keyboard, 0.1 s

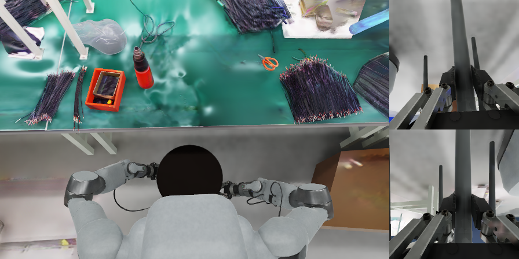R 123 1484 222, -74 67 5, -11 -5 -99, 22. L -138 1504 331, 62 78 14, -11 -9 99, 21. Camera 1086, 1 93 37, 100 -1 0

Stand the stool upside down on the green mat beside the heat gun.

R> a2 r13 s1 j1 x22 L> r13 e1 l1 x21
